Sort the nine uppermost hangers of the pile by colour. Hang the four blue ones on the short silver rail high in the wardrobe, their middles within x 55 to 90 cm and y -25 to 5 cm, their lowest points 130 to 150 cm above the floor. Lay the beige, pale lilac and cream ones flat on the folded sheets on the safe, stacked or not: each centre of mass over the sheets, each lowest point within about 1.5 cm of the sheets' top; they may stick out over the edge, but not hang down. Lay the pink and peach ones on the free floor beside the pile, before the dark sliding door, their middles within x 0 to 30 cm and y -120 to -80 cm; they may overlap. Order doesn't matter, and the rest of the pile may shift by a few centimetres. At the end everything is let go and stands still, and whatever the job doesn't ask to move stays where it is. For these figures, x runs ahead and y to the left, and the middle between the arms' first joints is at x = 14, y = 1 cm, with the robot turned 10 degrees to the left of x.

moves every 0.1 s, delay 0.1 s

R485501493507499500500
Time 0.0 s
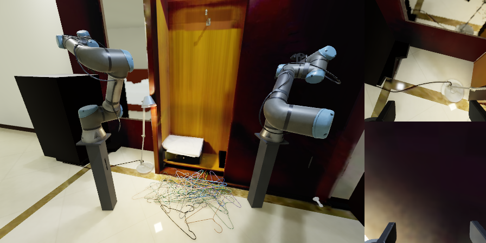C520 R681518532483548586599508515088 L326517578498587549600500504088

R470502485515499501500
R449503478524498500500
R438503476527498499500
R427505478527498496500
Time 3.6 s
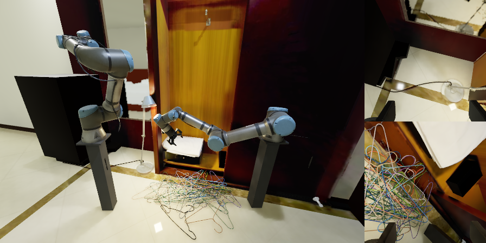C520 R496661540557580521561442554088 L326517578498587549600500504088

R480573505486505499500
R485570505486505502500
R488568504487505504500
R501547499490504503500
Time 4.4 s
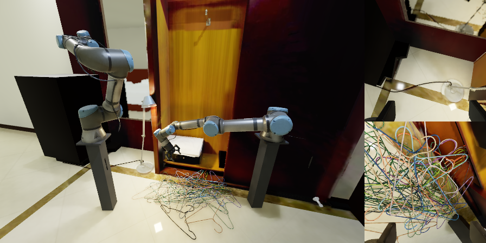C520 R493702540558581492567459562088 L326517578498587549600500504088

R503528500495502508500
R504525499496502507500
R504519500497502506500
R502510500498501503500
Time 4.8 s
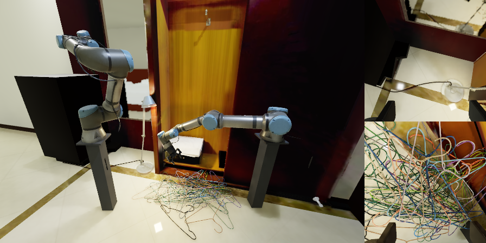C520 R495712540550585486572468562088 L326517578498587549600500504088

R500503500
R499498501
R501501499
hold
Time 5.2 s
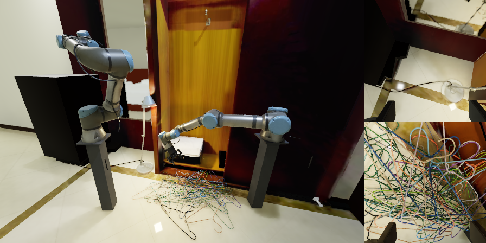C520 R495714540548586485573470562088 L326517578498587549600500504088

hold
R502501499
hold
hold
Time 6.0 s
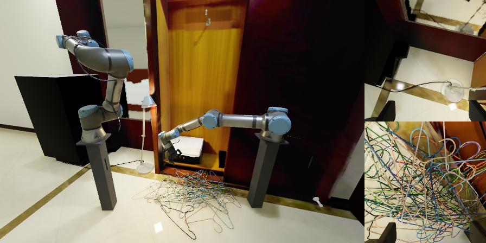C520 R495714540548586485573470562088 L326517578498587549600500504088

R499498501
R499498501
R499499500
hold
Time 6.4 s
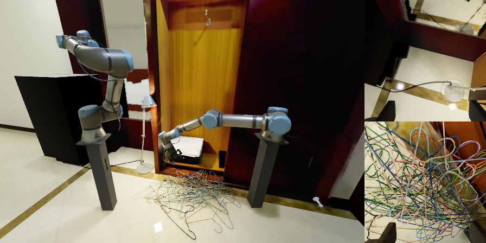C520 R495713540548586485573470562088 L326517578498587549600500504088

hold
R508515497500500500460
R516530494500500500460
R527549489499500501460
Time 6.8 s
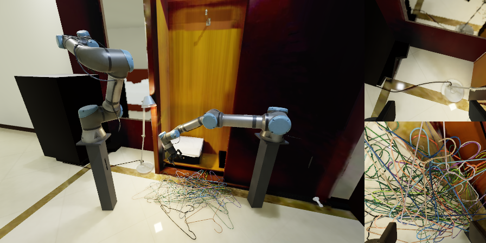C520 R496716540548586485573471562078 L326517578498587549600500504088

R532558487499500502460
R536564485499500502465
R536565485499500502471
R533558487499500501485
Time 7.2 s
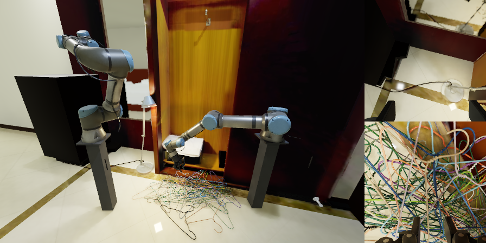C520 R507736535546588484573473562025 L326517578498587549600500504088

R529551489
R521538492
R518533492
R513524495
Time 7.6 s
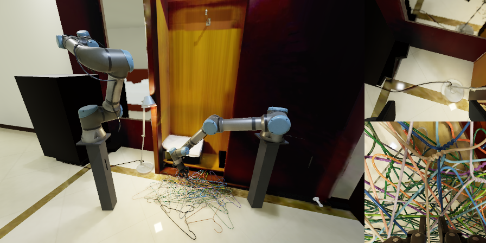C520 R516753532545588484574474562018 L326517578498587549600500504088

R512520496
R509515497
R507513498
R505509498
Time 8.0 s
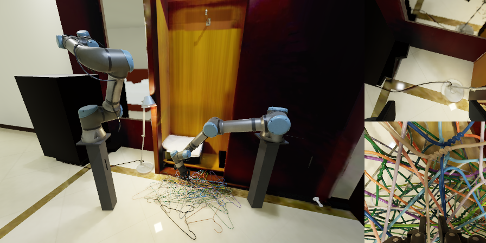C520 R519759530545588484574474562018 L326517578498587549600500504088

R504507499
R503504499
R504504499
R503503499
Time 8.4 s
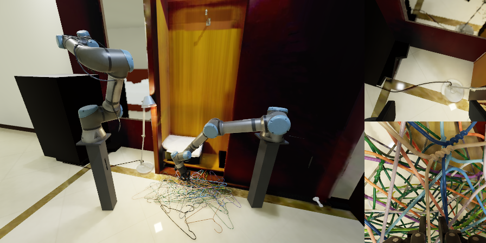C520 R520761530545588484574474562018 L326517578498587549600500504088

R503503499
R502502499
R502502499
R502502499499500500482
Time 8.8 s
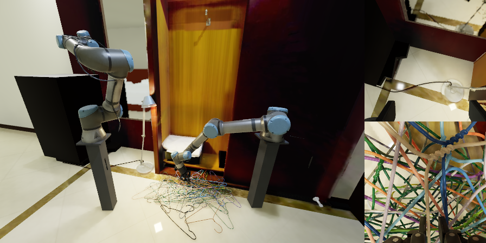C520 R521762530545588484574474562018 L326517578498587549600500504088

R501501500500500500482
R500495500500500500484
R500490500
R500482500
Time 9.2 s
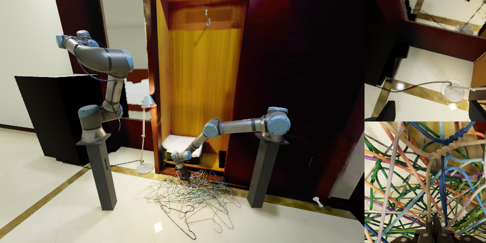C520 R521761530545588483574474562004 L326517578498587549600500504088

R498478501
R498470501
R497465501
R498453501
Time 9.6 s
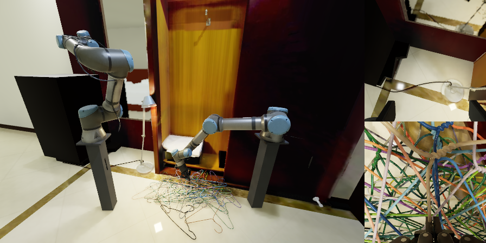C520 R522753530545588483574474562004 L326517578498587549600500504088

R497446501
R498444501
R497449501
R498468500
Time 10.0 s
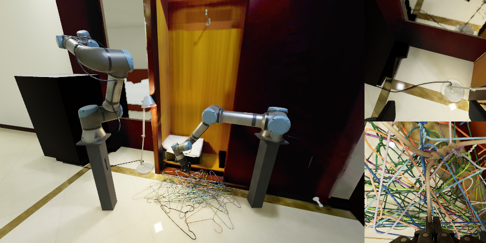C520 R521735530545588483574474562004 L326517578498587549600500504088

R498485501
hold
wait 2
R493483500501493502496
R487467500502485503496
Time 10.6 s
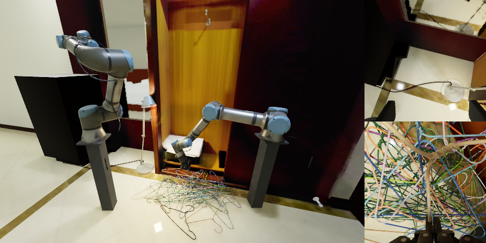C520 R521729530545588484573474563004 L326517578498587549600500504088

R480446508503477505496
R479438515504474505496
R480434529504473506496
R481436536505473505496
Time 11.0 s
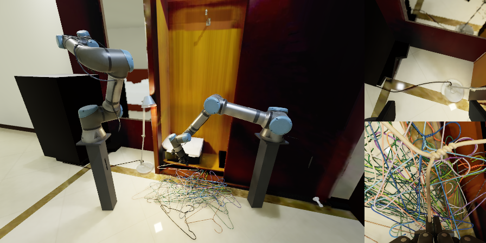C520 R515711534542591499555475580004 L326517578498587549600500504088

R487446552503477504496
R492454561502480503496
R498468570500485502496
R500474573500487501496
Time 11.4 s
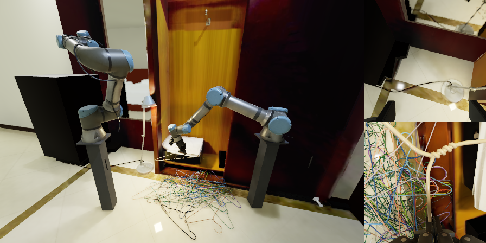C520 R510692552536592514531474591004 L326517578498587549600500504088

R502482575499489501496
R503483577499489502496
R504486577499490502496
R504488577499491502496
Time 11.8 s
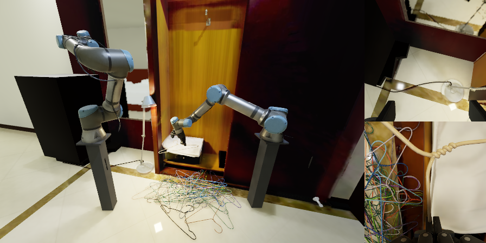C520 R511685579532593518518475595004 L326517578498587549600500504088

R504493577499492502496
R504498576499492502496
R498506573501495503496
R493513569501497504496
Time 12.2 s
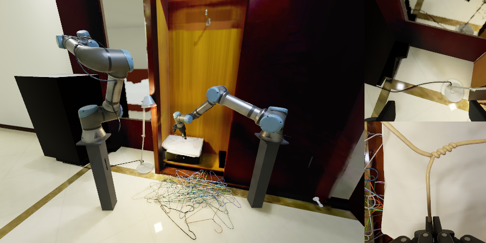C520 R512682608527594520509477597004 L326517578498587549600500504088

R490525547501501504496
R490533528501502504496
R494536508500502502496
R498532503
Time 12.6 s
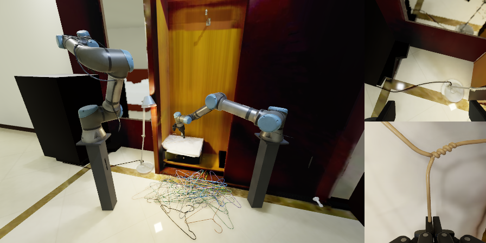C520 R508691624523595522510475596004 L326517578498587549600500504088

R501525499
R501522499
R500515500
R500512500
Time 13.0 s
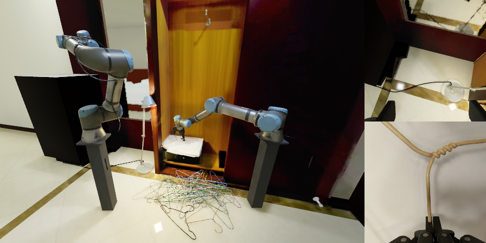C520 R508699624523595522510476596004 L326517578498587549600500504088

R500507500
R500505500
R500503499500500500514
R501503499500500500514
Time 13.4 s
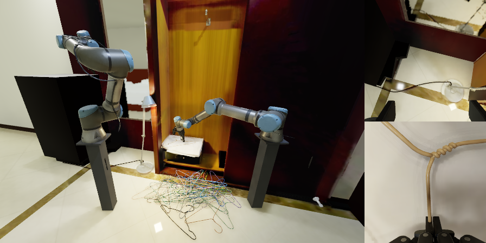C520 R508701624523595522510476596004 L326517578498587549600500504088

R501503499500500500514
R501502499
hold
hold
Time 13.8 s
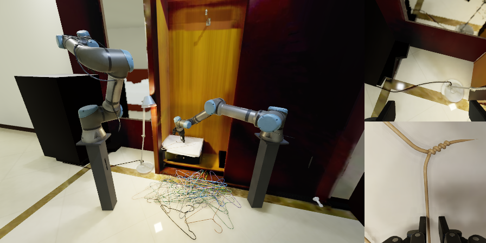C520 R508702624523595522510476596018 L326517578498587549600500504088

hold
R499491499
R498481498
R495465497
R493456496
R491456476500508502500
